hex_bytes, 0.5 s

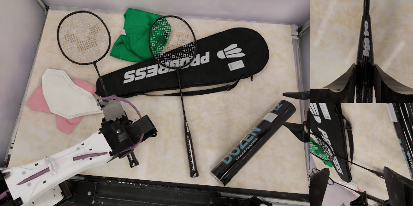R 394 573 130, -8 87 49, 14 50 -86, 86. L -126 707 86, -28 84 46, 91 7 41, 26. Camera 776, -1 97 26, 100 1 0

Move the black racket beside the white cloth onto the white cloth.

8027E37F58178078250008E356188C7337EA957FFF
